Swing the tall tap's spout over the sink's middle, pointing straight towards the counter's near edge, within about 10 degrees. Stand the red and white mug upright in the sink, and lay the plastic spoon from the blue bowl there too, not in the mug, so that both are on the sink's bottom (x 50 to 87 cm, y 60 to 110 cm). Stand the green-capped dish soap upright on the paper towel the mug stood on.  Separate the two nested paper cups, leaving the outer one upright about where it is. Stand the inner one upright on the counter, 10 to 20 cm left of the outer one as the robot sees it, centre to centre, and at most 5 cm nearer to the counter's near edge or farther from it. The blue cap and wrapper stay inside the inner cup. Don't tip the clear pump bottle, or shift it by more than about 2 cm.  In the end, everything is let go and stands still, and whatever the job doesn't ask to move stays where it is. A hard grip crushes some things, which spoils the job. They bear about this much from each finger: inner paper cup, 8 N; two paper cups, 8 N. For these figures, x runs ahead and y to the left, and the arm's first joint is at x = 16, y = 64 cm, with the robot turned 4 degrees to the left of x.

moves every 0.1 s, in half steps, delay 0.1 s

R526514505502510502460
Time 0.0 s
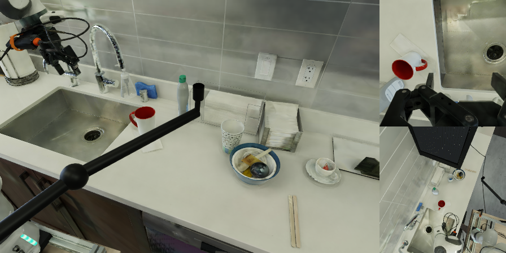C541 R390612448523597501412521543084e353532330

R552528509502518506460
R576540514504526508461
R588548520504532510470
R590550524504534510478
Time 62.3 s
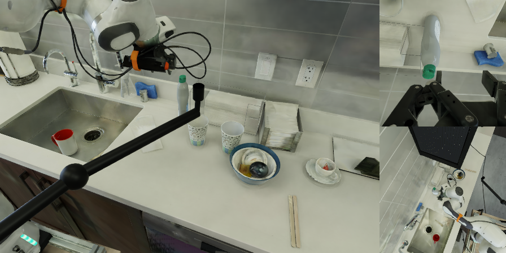C541 R473613458512587547403499525061e376535351

R572502524
R568504521
R562504521
R558504519
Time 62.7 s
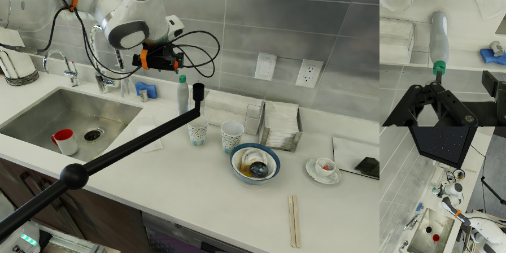C541 R479613459512588547403499525061e380537355

R554504519
R552504517
R552504517
R552504517
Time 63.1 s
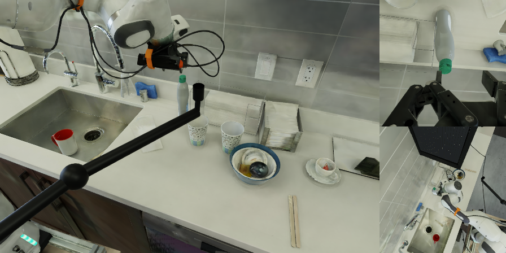C541 R483613460512588547403499525061e382538357

R548506517
R542506517
R536506515
R532506515
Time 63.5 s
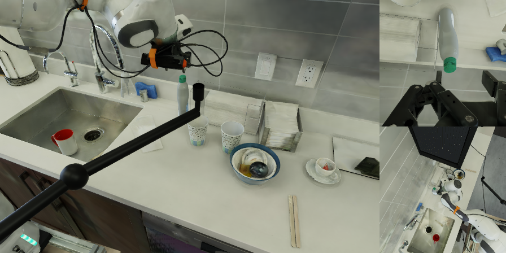C541 R485613460512588547403499525061e383539358

R530506513
R530506513
R528506511
R520504508
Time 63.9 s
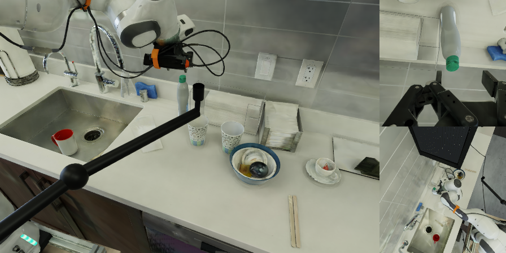C541 R488613461512587548403500524061e385540359

R510502506
R502498504
R496496502
R494496500
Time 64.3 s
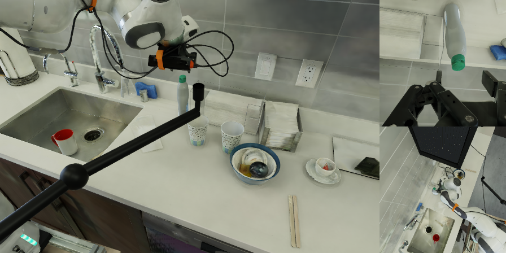C541 R490614462512587548403500523061e387541361

R494498498
R494500498
R494500496
R496500496
R496500496
R496500496
R496500496
R494500496
R494500496
R496500496
hold
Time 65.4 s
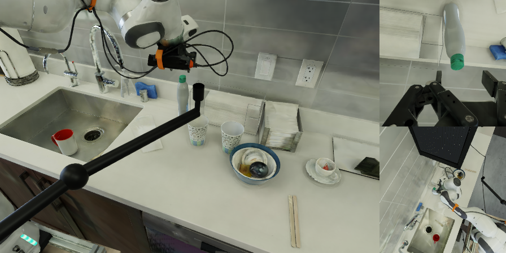C541 R490614462512587548403500523061e386541361

hold
hold
hold
hold
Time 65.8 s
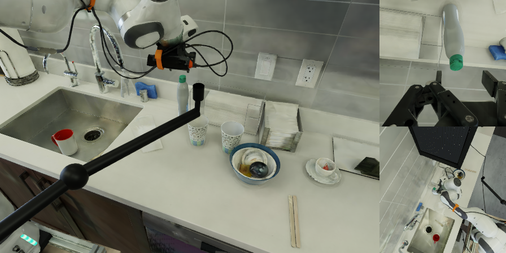C541 R489614462511587548403500523061e386541361

hold
R504518514
R507536526
R511554540
R519566550
R523570553
R527566551
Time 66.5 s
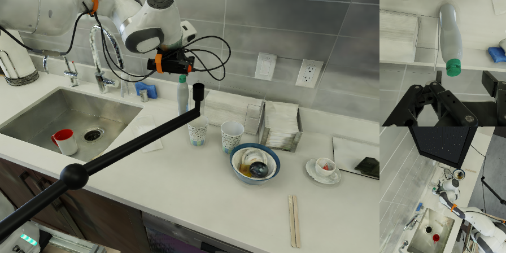C541 R488620465510587548403498523061e388542363

R529556547
R529546545
R527530537
R525516531
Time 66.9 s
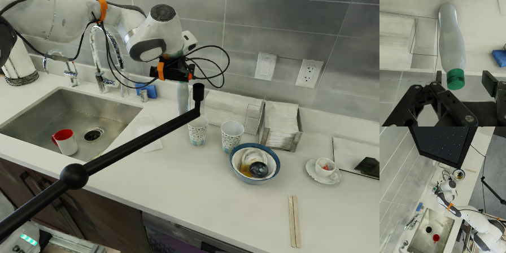C541 R489629469510588547403498524061e391545367

R523506525502500494500
R522500520502500494460
R520500520502500494460
R518502518502500496460
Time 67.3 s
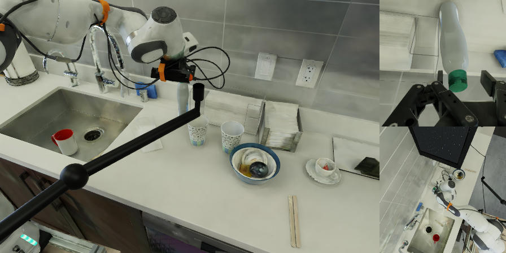C541 R489630470510587548403498524053e392546368

R516504516502498496460
R512506514500498498460
R506504508500498498468
R502504504500500498469
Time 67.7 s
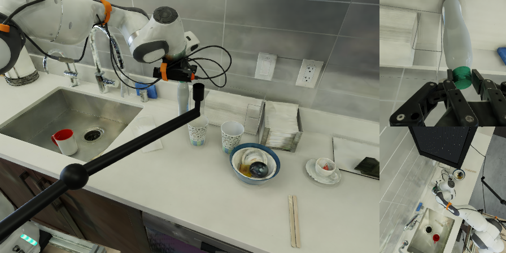C541 R491630472512587548403500524030e392547369

R500504500500500500469
R500504498500500500469
R500504498
R498504498
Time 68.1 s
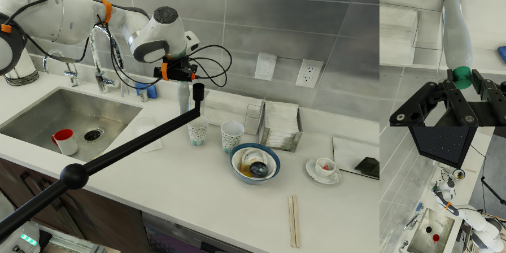C541 R492630473512586549403500524030e393547370

R498504498
R498504498
R498490498
R498476498
R498462498
R498448498
R500448496
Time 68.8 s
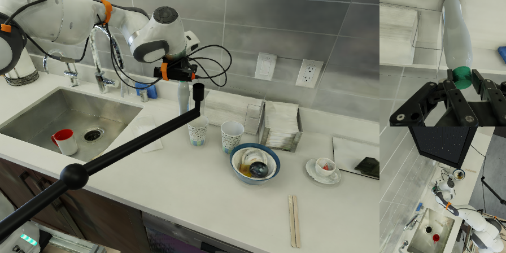C541 R492630473512587549403500524030e393547370

R500450496
R500454494
R498456494
R498458494
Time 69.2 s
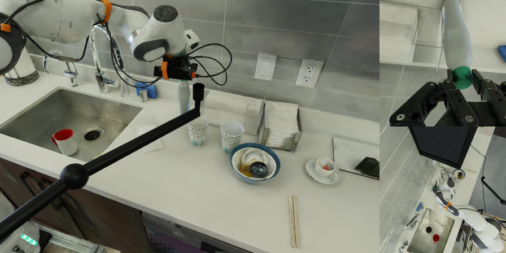C541 R492629473512586549403500523030e392547370

R498462492
R496470492
R496482492
R496494494
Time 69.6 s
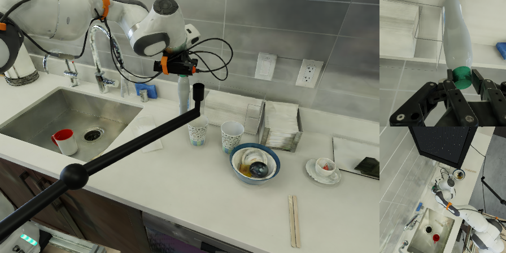C541 R492624473512586549403500523030e392547369

R498504496
R498508496
R498508496
R498508498
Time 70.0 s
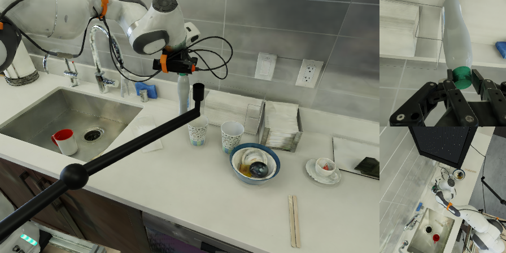C541 R492623473512587549403500524030e392546368

R498504498
hold
hold
hold
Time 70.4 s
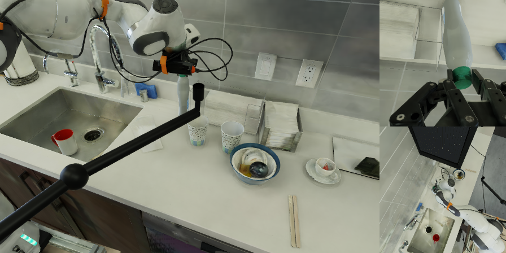C541 R492624472512587548403500524030e391546368

hold
R476498489500504500490
R454498477500508500490
R433498463500514498490
R419496456502516498490
R409494452502516498490
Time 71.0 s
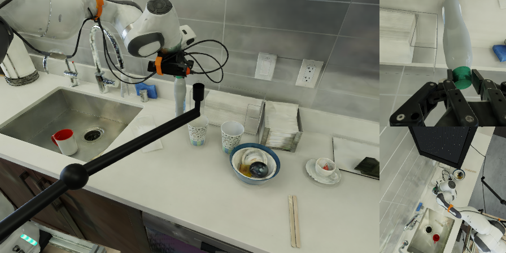C541 R487624470513587547404499527030e388543365

R407494448502516498490
R409494444502518498490
R411496444502518496490
R411496444502518496490
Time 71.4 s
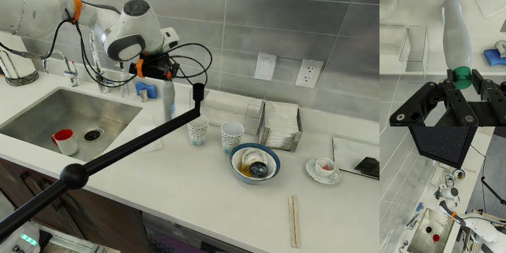C541 R475624463516587546406499535030e379537357

R411494446502518496490
R411494446502518498490
R417492450504518498490
R439490463504512498490
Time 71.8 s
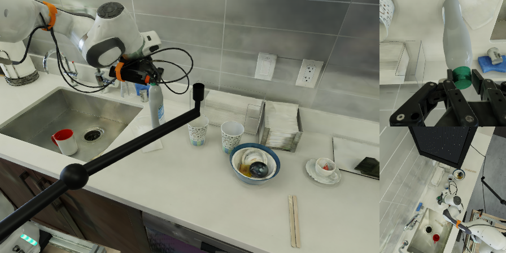C541 R462624456520588543409500542030e371534348

R449494467504512496490
R459498473504510496490
R464502477504510496490
R472500481504508498490
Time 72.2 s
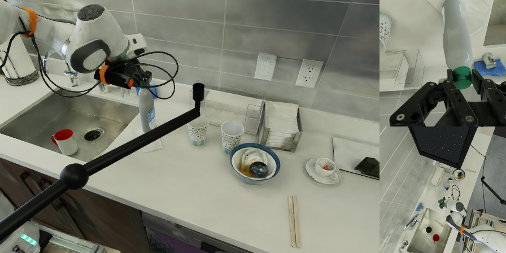C541 R454625451522588542412500547030e365532341

R484504488504506498490
R494506494506506496490
R502508498506504496490
R504506500504504496490
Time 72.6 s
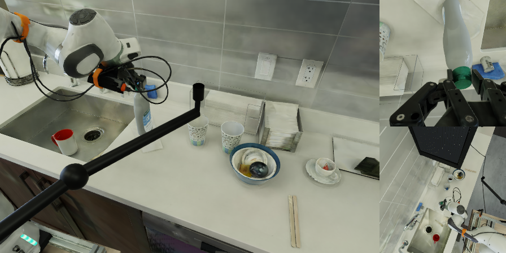C541 R450627449523588542413500549030e363532338

R506506502
R506506506
R508510506
R510506508
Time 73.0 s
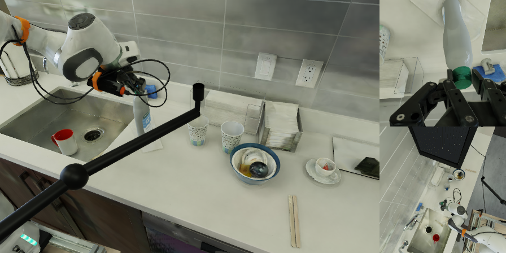C541 R449629448524588542413500549030e363532338

R510502510
R510502510
R510502510
R510502510
R510502510504502498531
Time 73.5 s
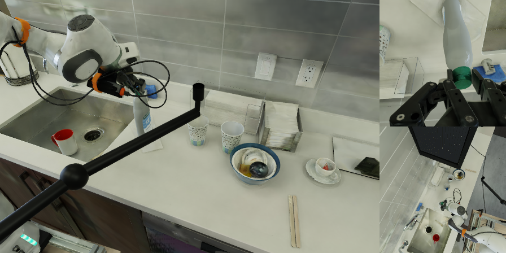C541 R449629448524587542413500549030e363532338

R508502510504502500531
R506502508502500500531
R500506504500500502523
R498510502500500504516
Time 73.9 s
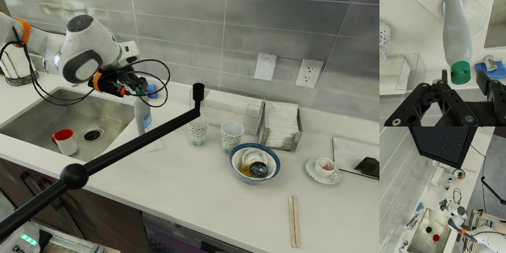C541 R451628449526586544413501550050e363532338

R500510500500500504507
R500510500
R500506500
hold
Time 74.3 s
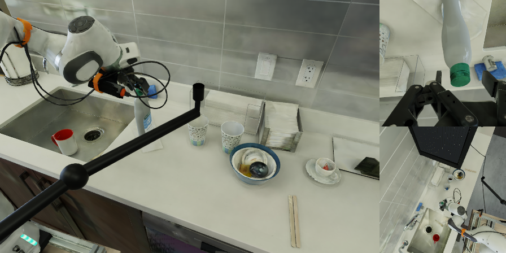C541 R450630449525586544414500551061e364532339

hold
hold
hold
hold
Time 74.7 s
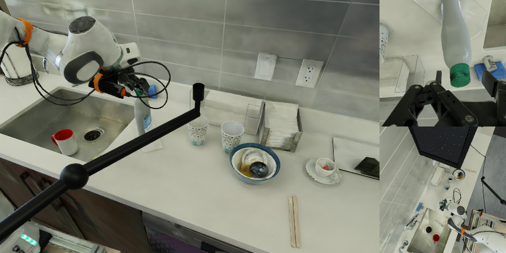C541 R451630449525586544414500550061e364532339

hold
hold
hold
hold
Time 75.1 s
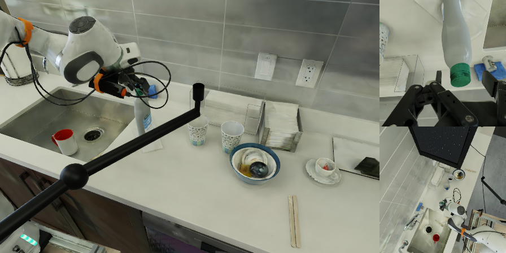C541 R451630449525586544413500550061e364532339

R492474486
R485448472
R469414473500494500500
R455390475502488498500
R448398501506480496500
R445418525508474496500
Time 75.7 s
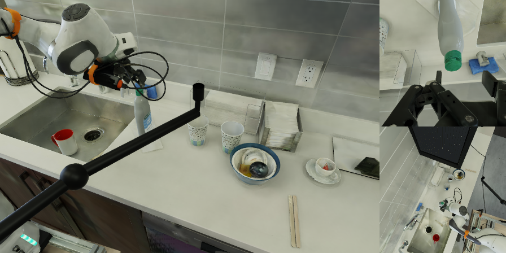C541 R447619448523586546411499546061e360532333

R445440547510468498500
R449454559510466498500
R453458565510466498500
R457458567510466498500
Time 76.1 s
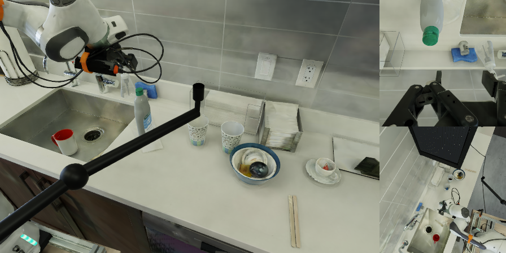C541 R439608455516582554405498532061e359532328

R458458571510466498500
R460458573510468498500
R462458573510468498500
R462458573510466498500
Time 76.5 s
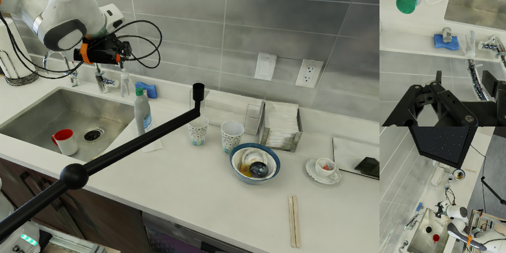C541 R431601466507578562401497514061e361532330

R464458575510466498500
R464458575510466498500
R466458577508468498500
R466458575508468498500
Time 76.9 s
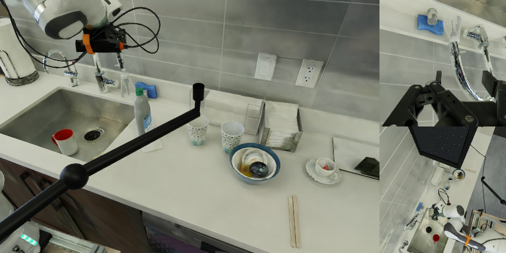C541 R424594476496574567400498496061e364532334

R479472556506478498500
R485478552504482498512
R487482548504484498512
R485482546504484498509
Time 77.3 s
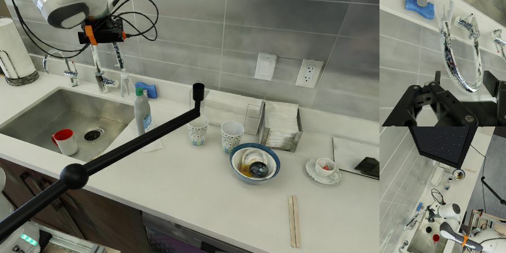C541 R419588485488571569401499483068e366532339

R491486538502488500500
R495490534500492500500
R499494530
R499496528
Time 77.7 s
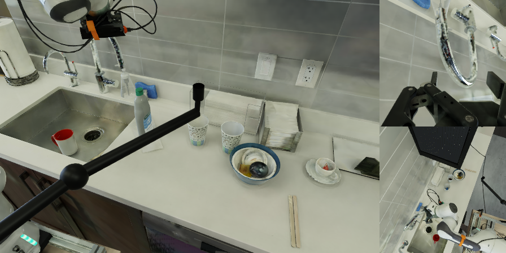C541 R416586490483570570403500477073e367532343

R499498526
R499500524500500500500
R500500522
R500500522498500502500
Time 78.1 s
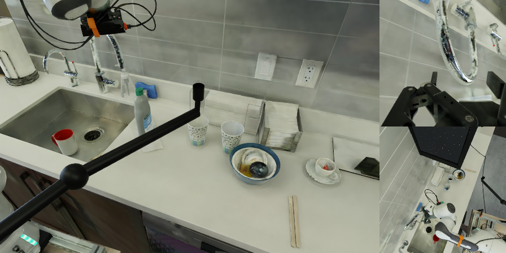C541 R416585494483569570403500476073e367533346

R500500518
R502502514
R504502508
R504504504
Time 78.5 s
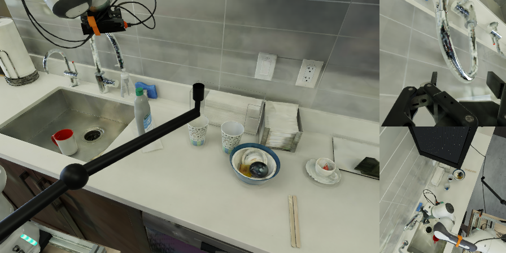C541 R415584496482569570403501475073e367533347

R504504502
R504504502
R504504502
R504504502
R504502500
